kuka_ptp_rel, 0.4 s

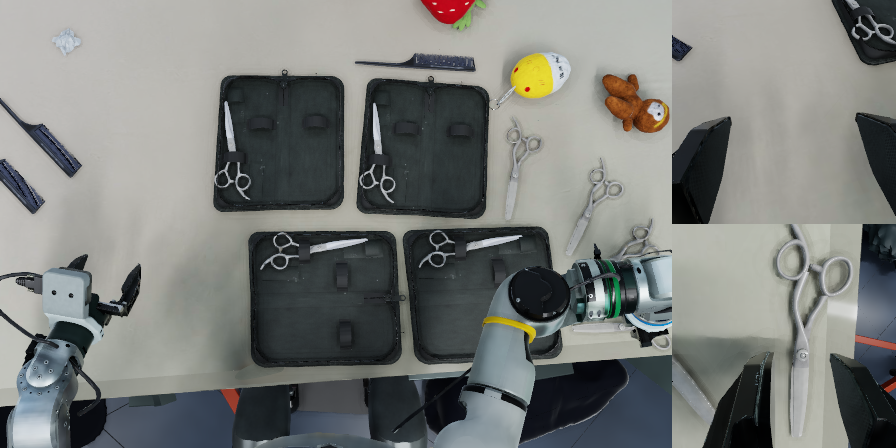R joints -82 -37 -92 22 -85 83 6, 131 -457 47, -16 -33 -93, -98 0 17, 35. L joints 27 57 47 -32 -58 50 -13, 267 273 92, 81 -22 -54, -26 -97 0, 70. Camera 152 -9 845, 19 -4 -98, -9 -100 2

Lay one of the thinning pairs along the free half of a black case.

R: PTP_REL {A1 -4.66, A2 -7.56, A3 -9.52, A4 6.03, A5 -2.26, A6 -2.09, A7 -5.16}
